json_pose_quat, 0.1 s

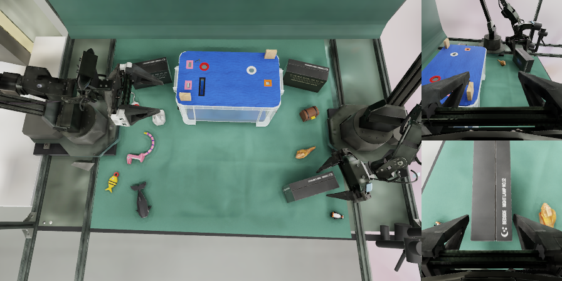R -178 -311 65, -20 62 -76, 95 31 0, 69. L -3 178 290, 2 -100 -7, -100 -2 8, 74. Camera -302 24 873, 30 2 -95, 2 -100 -1
{"right": {"position": [-0.178, -0.311, 0.065], "rotation": [0.278, -0.551, -0.760, -0.204], "gripper": 0.069}, "left": {"position": [-0.003, 0.178, 0.290], "rotation": [0.497, 0.541, -0.492, 0.467], "gripper": 0.074}}

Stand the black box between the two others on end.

{"right": {"position": [-0.177, -0.308, 0.063], "rotation": [0.277, -0.554, -0.758, -0.205], "gripper": 0.068}}
